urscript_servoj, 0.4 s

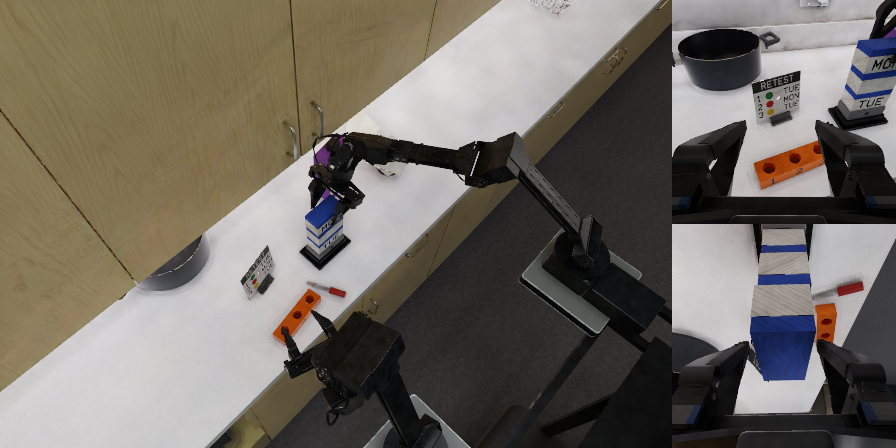R joints 23 50 -38 24 70 104, 519 13 181, -2 40 -92, -100 -3 1, 63. L joints 6 21 71 21 -83 1, 347 258 199, 95 -24 -21, -25 -97 1, 65. Camera 29 487 1264, 35 -37 -86, -71 -70 1
servoj([0.4012, 0.8728, -0.6627, 0.4125, 1.2251, 1.8158]) # right
rq_move(6) # right
servoj([0.1102, 0.3738, 1.2399, 0.3629, -1.4417, 0.0136]) # left
rq_move(0) # left

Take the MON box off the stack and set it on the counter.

servoj([0.3979, 0.8811, -0.6571, 0.4133, 1.2216, 1.8139]) # right
rq_move(1) # right
